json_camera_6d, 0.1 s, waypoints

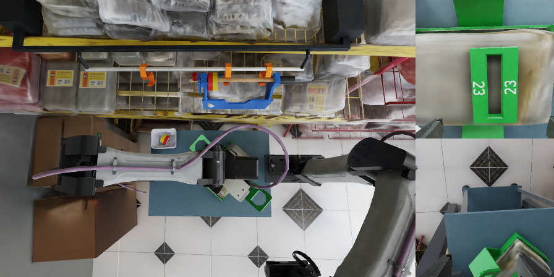R 168 320 501, -10 31 95, -100 -4 -9, 43. L 53 113 668, 18 25 95, -67 74 -7, 68. Camera 775, -2 -13 -99
{"right": {"position": [0.168, 0.320, 0.501], "rotation": [-0.010, 0.951, -0.310, -0.995, -0.041, -0.091], "gripper": 0.043}, "left": {"position": [0.053, 0.113, 0.668], "rotation": [0.722, 0.622, -0.305, -0.668, 0.741, -0.069], "gripper": 0.068}}

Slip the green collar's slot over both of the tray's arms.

{"right": {"position": [0.168, 0.320, 0.501], "rotation": [-0.012, 0.951, -0.310, -0.995, -0.041, -0.086], "gripper": 0.044}, "left": {"position": [0.057, 0.121, 0.712], "rotation": [0.728, 0.621, -0.290, -0.665, 0.743, -0.080], "gripper": 0.066}}
